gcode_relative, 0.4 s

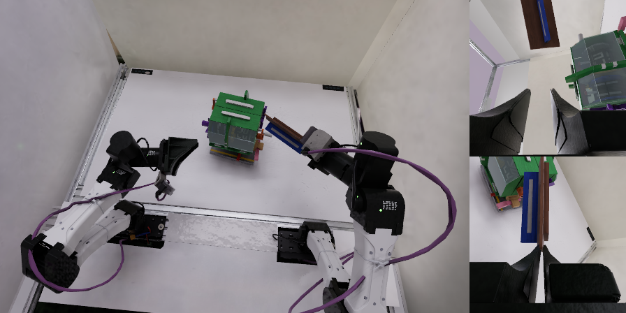R 191 -233 356, 73 55 -41, 68 -49 54, 4. L 191 96 296, 10 -99 0, 26 3 -97, 30. Camera -161 -50 922, 47 3 -88, 10 -99 2

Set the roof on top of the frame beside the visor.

T1 G91 G1 X-11.5 Y48.9 Z16.6 A4.3 B3.1 C10.8 S0.0
T2 G91 G1 X0.0 Y0.0 Z0.0 A0.0 B0.0 C0.0 S30.0
